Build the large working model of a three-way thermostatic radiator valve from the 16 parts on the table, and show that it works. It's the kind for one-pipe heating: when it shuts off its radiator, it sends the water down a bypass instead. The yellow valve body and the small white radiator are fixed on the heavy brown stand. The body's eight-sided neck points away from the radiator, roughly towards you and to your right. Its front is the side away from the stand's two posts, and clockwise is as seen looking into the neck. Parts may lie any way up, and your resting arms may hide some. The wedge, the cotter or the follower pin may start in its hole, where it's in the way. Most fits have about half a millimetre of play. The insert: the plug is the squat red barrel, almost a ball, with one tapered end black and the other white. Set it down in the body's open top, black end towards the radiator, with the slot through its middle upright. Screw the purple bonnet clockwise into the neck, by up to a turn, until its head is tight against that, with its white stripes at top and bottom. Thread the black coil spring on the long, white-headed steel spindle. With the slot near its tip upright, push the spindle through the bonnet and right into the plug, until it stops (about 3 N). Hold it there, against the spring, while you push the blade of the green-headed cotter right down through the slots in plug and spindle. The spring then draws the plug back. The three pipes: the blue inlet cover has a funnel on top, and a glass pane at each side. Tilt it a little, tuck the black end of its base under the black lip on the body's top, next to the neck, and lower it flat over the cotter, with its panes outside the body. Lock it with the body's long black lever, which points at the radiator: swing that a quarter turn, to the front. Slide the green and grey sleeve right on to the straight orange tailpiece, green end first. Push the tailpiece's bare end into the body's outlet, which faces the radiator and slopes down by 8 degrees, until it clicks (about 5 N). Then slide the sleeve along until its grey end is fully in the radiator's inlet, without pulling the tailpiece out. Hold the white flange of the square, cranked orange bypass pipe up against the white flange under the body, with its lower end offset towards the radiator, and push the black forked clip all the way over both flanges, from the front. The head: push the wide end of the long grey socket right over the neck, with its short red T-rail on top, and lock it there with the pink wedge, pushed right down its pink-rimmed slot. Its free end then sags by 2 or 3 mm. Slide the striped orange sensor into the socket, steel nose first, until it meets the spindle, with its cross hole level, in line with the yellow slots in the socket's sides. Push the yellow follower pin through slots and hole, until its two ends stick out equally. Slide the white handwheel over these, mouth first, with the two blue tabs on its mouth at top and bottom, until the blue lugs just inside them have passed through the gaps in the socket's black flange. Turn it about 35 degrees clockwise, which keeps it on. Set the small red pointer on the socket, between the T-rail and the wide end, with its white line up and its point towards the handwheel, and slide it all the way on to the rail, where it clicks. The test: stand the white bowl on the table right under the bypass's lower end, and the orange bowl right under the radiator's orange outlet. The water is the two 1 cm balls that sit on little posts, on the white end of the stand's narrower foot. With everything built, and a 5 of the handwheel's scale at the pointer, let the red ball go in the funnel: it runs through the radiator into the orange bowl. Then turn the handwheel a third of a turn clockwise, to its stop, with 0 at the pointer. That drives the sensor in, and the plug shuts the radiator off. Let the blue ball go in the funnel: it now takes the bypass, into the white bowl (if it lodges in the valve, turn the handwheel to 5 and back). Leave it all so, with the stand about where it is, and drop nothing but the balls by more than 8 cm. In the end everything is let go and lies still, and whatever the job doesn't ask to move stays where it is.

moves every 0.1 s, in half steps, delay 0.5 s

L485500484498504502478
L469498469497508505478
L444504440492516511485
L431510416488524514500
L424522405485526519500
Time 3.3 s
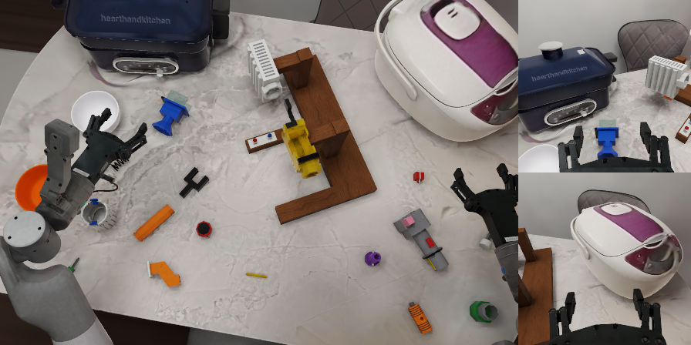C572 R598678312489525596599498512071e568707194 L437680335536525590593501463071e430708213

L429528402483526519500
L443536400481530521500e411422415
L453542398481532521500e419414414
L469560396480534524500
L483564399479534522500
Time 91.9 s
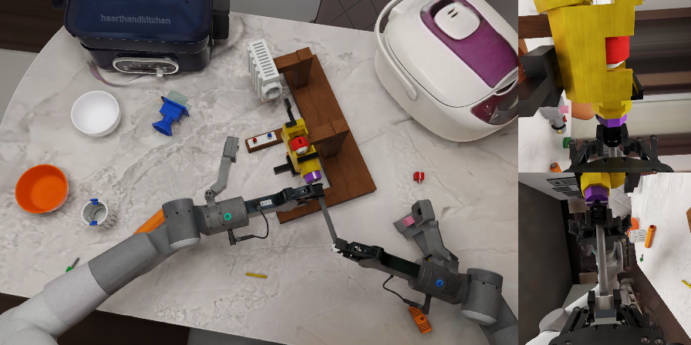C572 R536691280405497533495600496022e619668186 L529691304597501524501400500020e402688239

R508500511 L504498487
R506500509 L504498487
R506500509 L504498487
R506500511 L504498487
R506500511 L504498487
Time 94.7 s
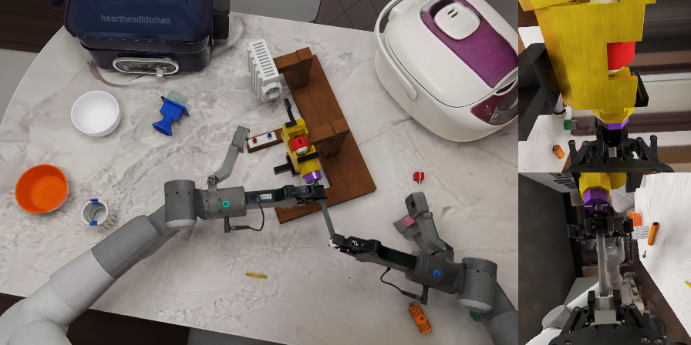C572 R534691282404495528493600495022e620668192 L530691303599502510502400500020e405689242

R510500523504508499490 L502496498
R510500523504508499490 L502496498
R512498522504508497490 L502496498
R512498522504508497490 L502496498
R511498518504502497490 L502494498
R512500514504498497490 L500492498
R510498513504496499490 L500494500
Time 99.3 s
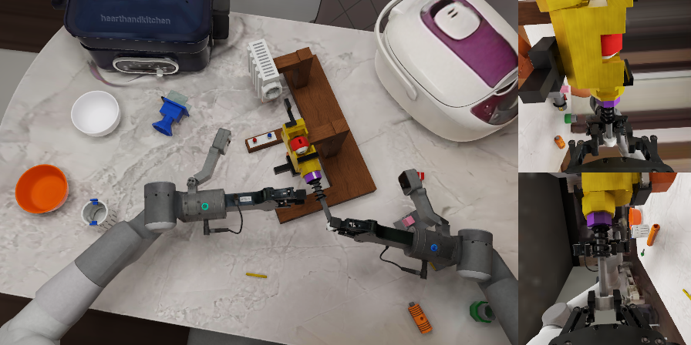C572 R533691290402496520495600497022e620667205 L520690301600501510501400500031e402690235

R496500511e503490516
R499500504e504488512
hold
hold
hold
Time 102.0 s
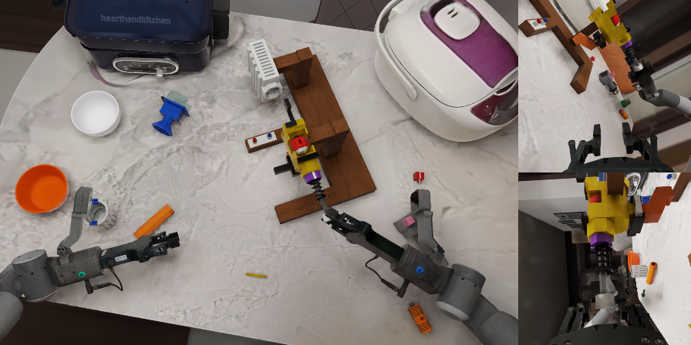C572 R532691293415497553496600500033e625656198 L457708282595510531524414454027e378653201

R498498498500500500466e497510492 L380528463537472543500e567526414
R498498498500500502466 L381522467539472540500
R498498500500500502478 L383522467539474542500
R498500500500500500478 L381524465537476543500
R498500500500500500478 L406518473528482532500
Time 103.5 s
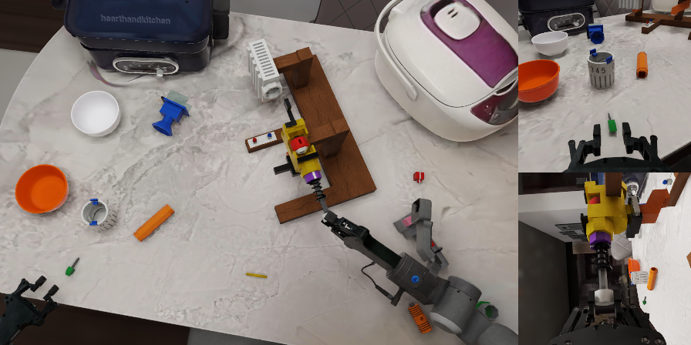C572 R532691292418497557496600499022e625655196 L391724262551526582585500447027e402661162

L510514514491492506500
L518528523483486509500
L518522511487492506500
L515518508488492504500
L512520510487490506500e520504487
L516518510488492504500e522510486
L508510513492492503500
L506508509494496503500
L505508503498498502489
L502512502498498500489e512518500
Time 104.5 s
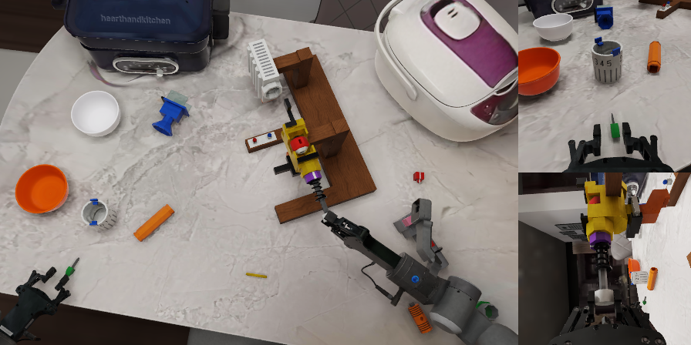C572 R532691292418497557496600499022e625655196 L395730266541539582589500455027e404660160

L503512504500500500493e512520500
L501508506
L501510504
L500508502498498500483
L498504500498498500483
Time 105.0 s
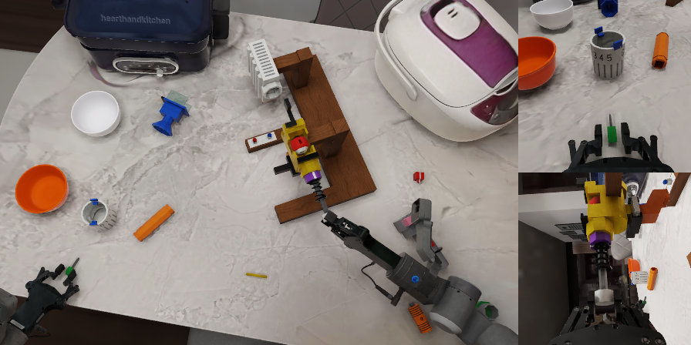C572 R532691292418497557496600499022e625655196 L397733269537543582591500458018e406661159

L500502498500500500490
L500502498500500500490
L498502498500500500490
hold
hold
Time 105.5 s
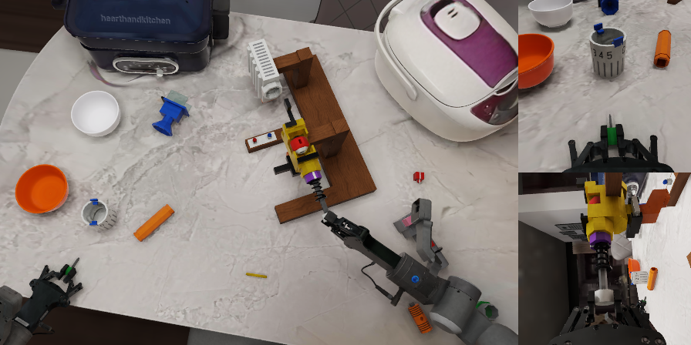C572 R532691292418497557496600499022e625655196 L397734270537543582591500459010e407664159

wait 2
L504478501500502500490
L509456505500504500490
L545438529510528496490
L581434550517550491490
L594434566521560491490e437532575
L598440565521562492490e434534592
L597442571523562492490
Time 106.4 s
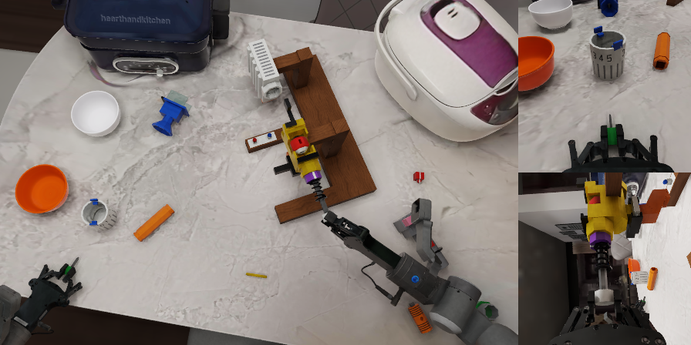C572 R532691292418497557496600499022e625655196 L398730271538543582591500458010e405664162

L598446569523562494490
L597452571521560503490
L597456571520558513490e435468659
L594460568515552528490e441434649
L591468560509546541490
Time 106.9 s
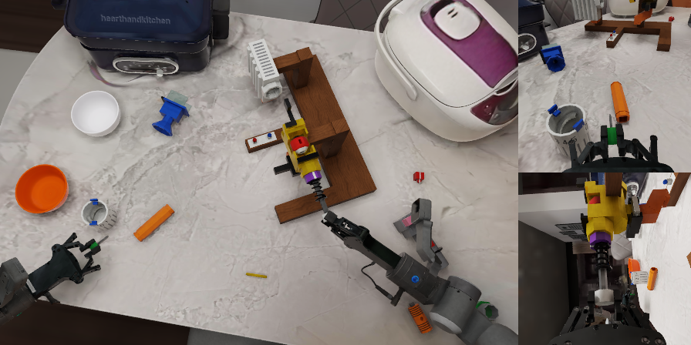C572 R532691292418497557496600499022e625655196 L421715284578526557559504419010e392665179

L599454549513534540490
L603440546518524538490
L610432539524518533490e511510565
L612426538529516528490e522528571
L613428534533518527490
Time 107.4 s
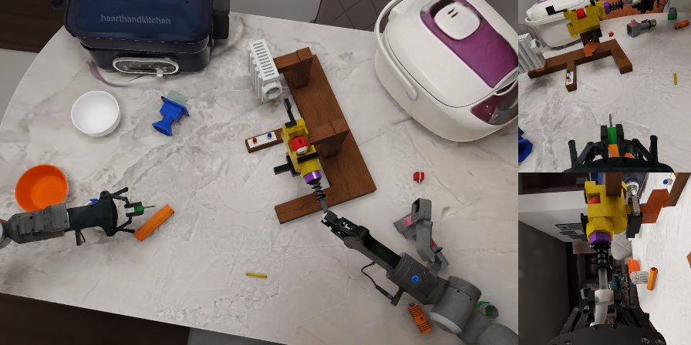C572 R532691292418497557496600499022e625655196 L445706300591536519512519403010e380662211

L617428533535518527490
L617430532535522529490
L614434530534524535490
L604444530530524538490e570462630
L595452525528526536490e570438618
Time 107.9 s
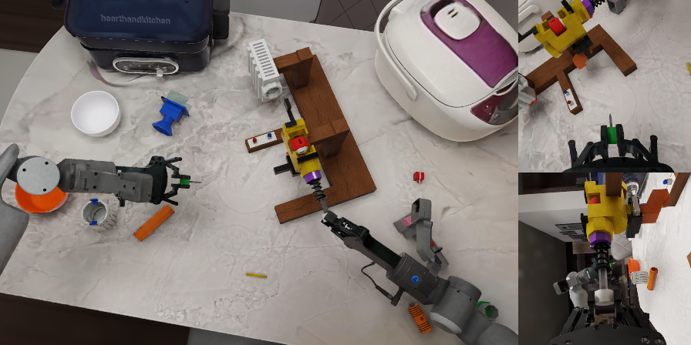C572 R532691292418497557496600499022e625655196 L470693311578561515488538408011e383662234

L571468525523522539490
L566474520518522538490
L558480521517522542490
L552484522516524546490e577348560
L550490522513528553490e603334546
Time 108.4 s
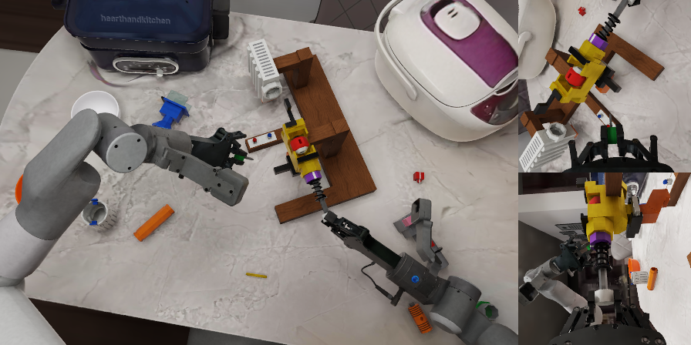C572 R532691292418497557496600499022e625655196 L495681319558579521457551426011e399659261

L545492527514528559490
L543496527512528561490
L540500524508528560490
L528498522505522546490
L517496519506514534490e614440465
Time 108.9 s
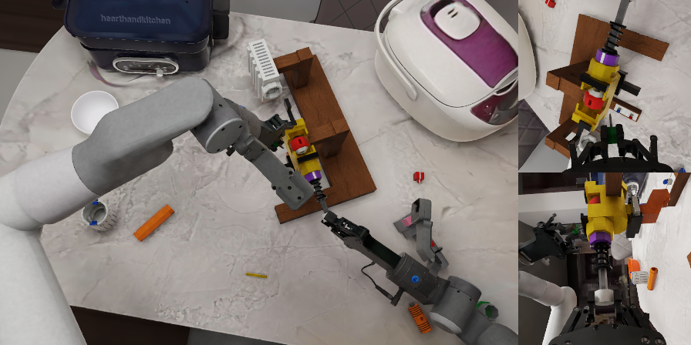C572 R532691292418497557496600499022e625655196 L509679323533592521429539442011e417635278

L506498513505506517490
L501496508505502505490
hold
hold
hold
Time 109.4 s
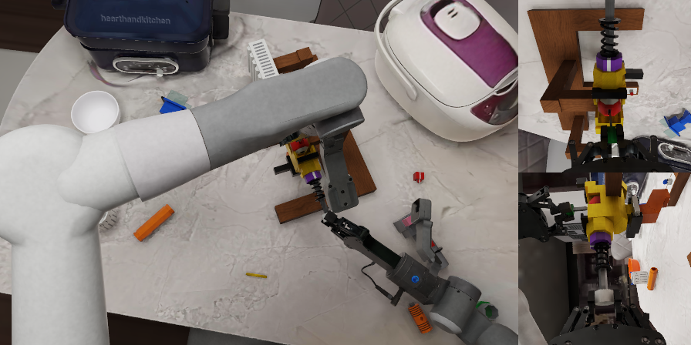C572 R532691292418497557496600499022e625655196 L519679327493597522407501464010e452605278

R497500507
R494498513
R493498519498500498490
R496500523496502499490
R499500516
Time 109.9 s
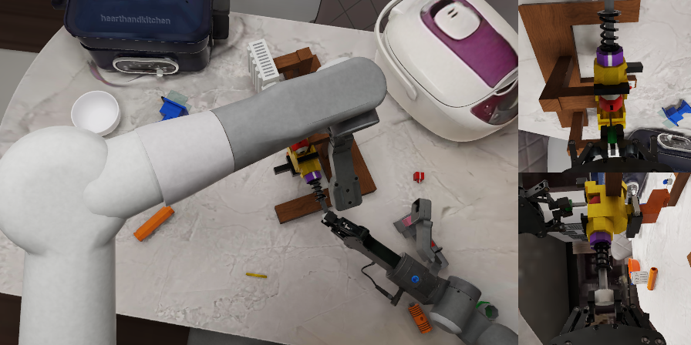C572 R532691292418497557496600499022e625655196 L519679328491597524406500465011e457602276

R502500512
R500502512
R500502514e493524495
R500502514e491524493
R502502512
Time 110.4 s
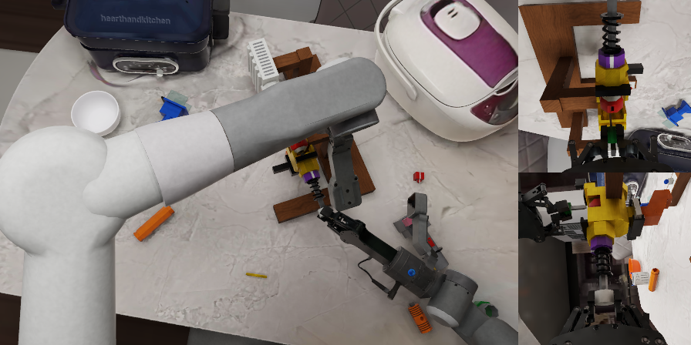C572 R530691295418498557496600497022e624658197 L519679328491597524406500465011e457602276

R502502512
R501502508
R503502506
R505502503
R505500503
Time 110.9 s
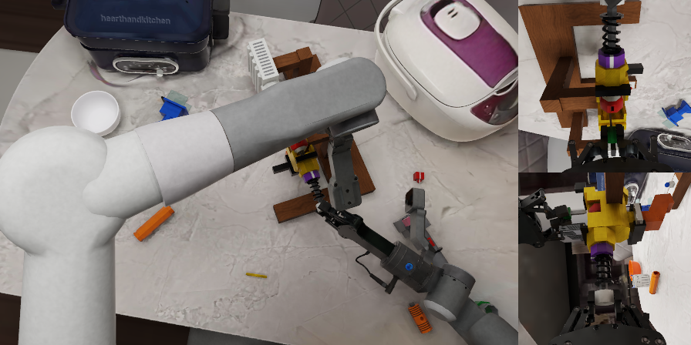C572 R529691297418498557496600497022e623661197 L519679328491597524406500465011e457602276

R505502503
R505502503
R504500501
R504500501
R502502502
hold
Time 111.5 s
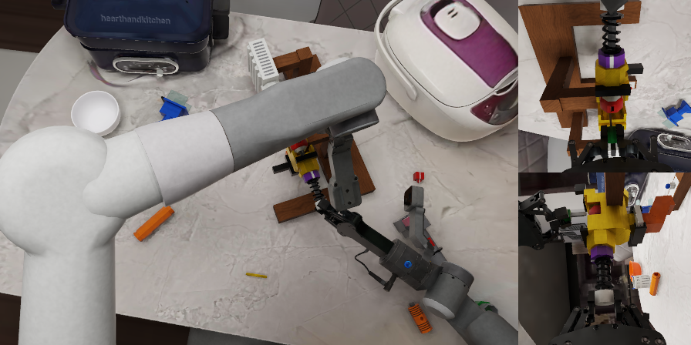C572 R529691298418499557496600497022e623662198 L519679328491597524406500465011e457602276

hold
R499500508
R496500515
R496500513
R496500511
R496500513
R496500513e489524498
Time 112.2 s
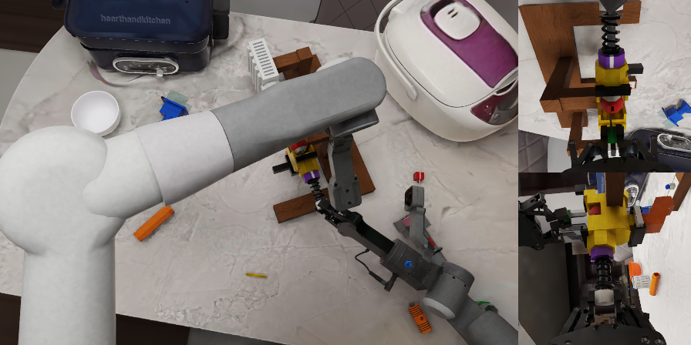C572 R529691298418498557496600497022e623662198 L519679328491597524406500465011e457602276

R498500511e489526496
R497500509
R497500509
R498500511
R499500506
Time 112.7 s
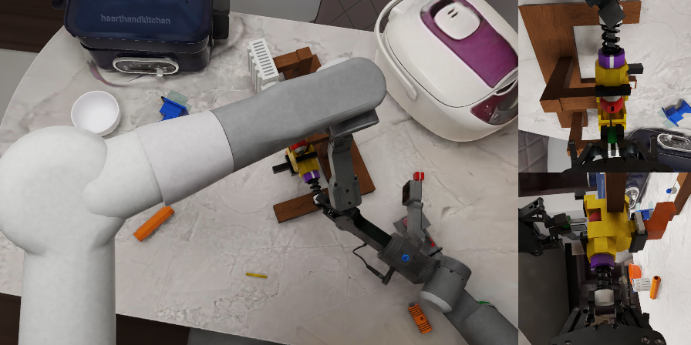C572 R528691302418499557496600497022e622665199 L519679328491597524406500465011e457602276

hold
Re495508497
Re495508497
hold
hold
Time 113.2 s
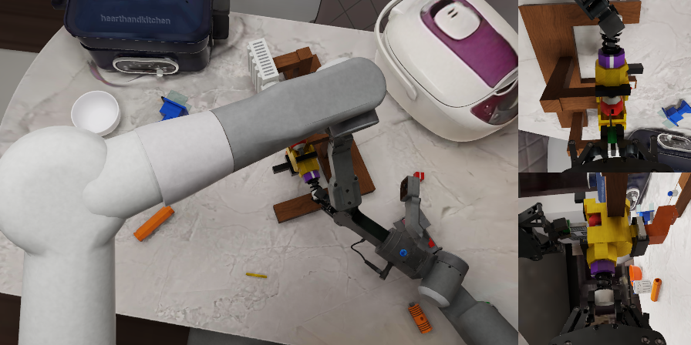C572 R527691303418499557496600497022e620669199 L519679328491597524406500465011e457602276

hold
R498500502 L498500498
R499500504 L493500497
L495500497
Le507488493
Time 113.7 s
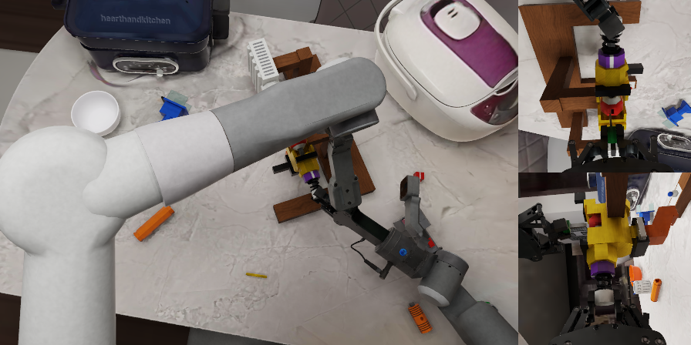C572 R527691303418499557496600497022e620669199 L519679328491597524406500465011e457602276

Le509490492
hold
hold
hold
hold
hold
